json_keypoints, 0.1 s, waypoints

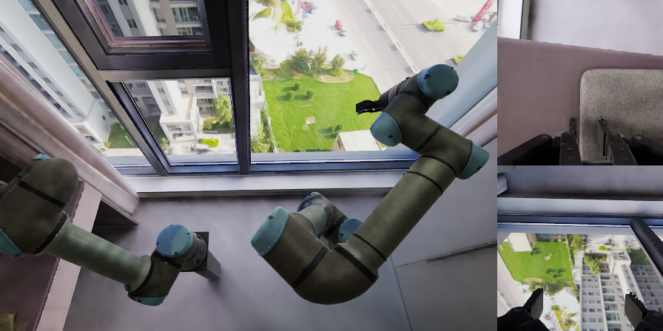R 375 -379 447, 49 -2 -87, 2 100 -1, 88. L 183 975 36, 0 0 -100, -99 -10 0, 25. Camera -195 44 1106, 49 1 -87, -2 -100 -2
{"right": {"points": [315.3, -376.8, 551.2, 373.3, -433.1, 447.4, 375.8, -325.6, 446.2]}, "left": {"points": [182.3, 975.6, 156.3, 160.1, 972.9, 36.2, 205.0, 977.4, 36.3]}}

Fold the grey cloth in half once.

{"left": {"points": [182.2, 975.8, 148.3, 159.8, 972.9, 28.2, 205.3, 977.4, 28.3]}}
